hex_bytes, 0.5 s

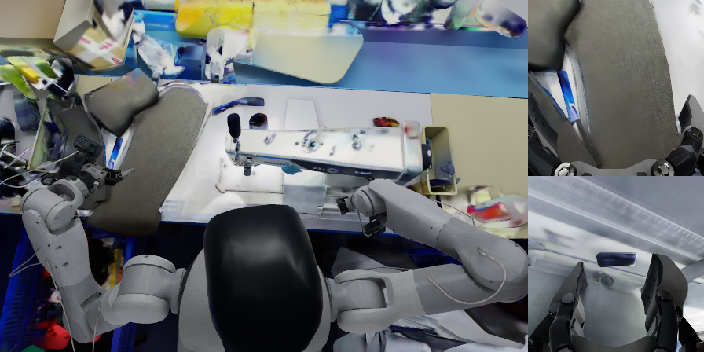R 297 1128 256, -7 98 16, -92 0 -39, 59. L -427 964 348, 37 57 74, 89 1 -45, 126. Camera 1149, 1 96 30, 100 -1 0

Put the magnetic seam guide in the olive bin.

80E7FF8637FF80380087D800800800800800800000
